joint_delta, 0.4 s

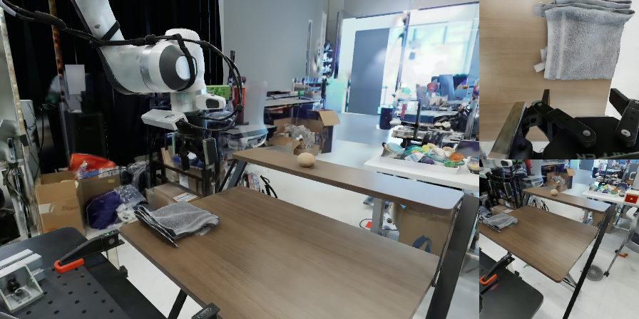R joints 28 39 -5 -104 2 147 21, 610 258 130, 7 0 -100, -3 100 0, 89. Camera 186 -344 373, 67 69 -27, 72 -70 0

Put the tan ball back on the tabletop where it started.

R367618530747491505357501
